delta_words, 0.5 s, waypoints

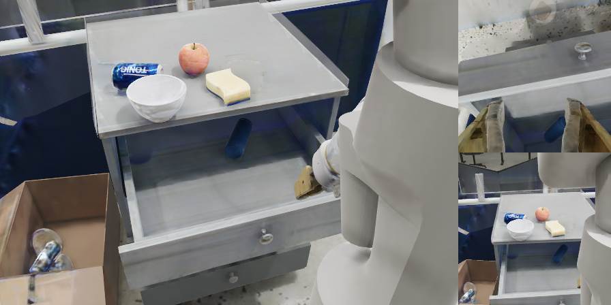R 176 573 557, -12 92 37, -99 -8 -12, 67. Camera 514, 0 64 76, 100 0 0

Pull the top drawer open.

R left 20 down 102 near 5 tipaway 4 ccw 10 tipright 4 close 12
